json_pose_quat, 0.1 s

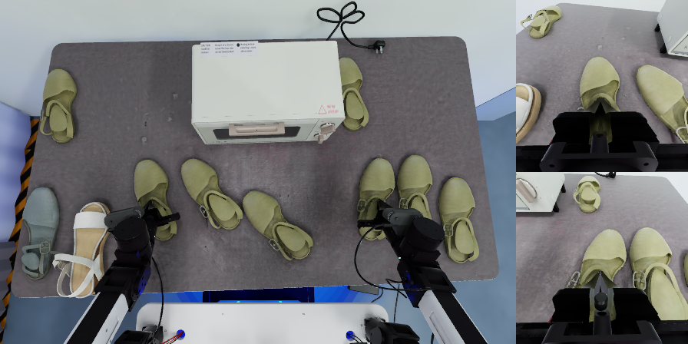R 334 -334 36, 72 0 -70, -2 -100 -1, 0. L 350 304 36, 71 15 -68, 20 -98 0, 0. Camera 298 14 761, 18 -1 -98, -3 -100 1
{"right": {"position": [0.334, -0.334, 0.036], "rotation": [0.002, -0.921, 0.011, -0.390], "gripper": 0.000}, "left": {"position": [0.350, 0.304, 0.036], "rotation": [0.039, -0.913, -0.095, -0.395], "gripper": 0.000}}

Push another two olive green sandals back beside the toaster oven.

{"right": {"position": [0.354, -0.341, 0.030], "rotation": [0.007, -0.922, -0.003, -0.388]}, "left": {"position": [0.366, 0.318, 0.027], "rotation": [0.036, -0.919, -0.082, -0.384]}}
